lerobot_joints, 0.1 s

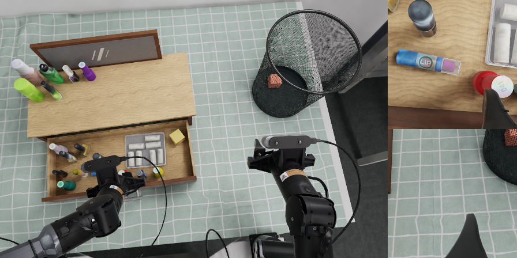R joints -10 47 -37 12 38 -12, 253 -306 215, 71 -3 -71, -4 -100 0, 61. L joints -64 89 -53 32 52 -89, 219 76 102, 43 4 -90, 12 -99 1, 26. Camera 124 -103 842, 28 -3 -96, -9 -100 1
{"right_j1.pos": -10.3, "right_j2.pos": 47.4, "right_j3.pos": -37.1, "right_j4.pos": 11.7, "right_j5.pos": 38.4, "right_j6.pos": -12.2, "right_grip.pos": 61, "left_j1.pos": -63.5, "left_j2.pos": 89.2, "left_j3.pos": -52.7, "left_j4.pos": 32.1, "left_j5.pos": 52.1, "left_j6.pos": -89.2, "left_grip.pos": 26}

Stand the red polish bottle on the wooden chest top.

{"right_j1.pos": -10.3, "right_j2.pos": 47.4, "right_j3.pos": -37.1, "right_j4.pos": 11.7, "right_j5.pos": 38.4, "right_j6.pos": -12.2, "right_grip.pos": 63, "left_j1.pos": -62.9, "left_j2.pos": 89.9, "left_j3.pos": -52.2, "left_j4.pos": 32.5, "left_j5.pos": 51.0, "left_j6.pos": -89.6, "left_grip.pos": 32}
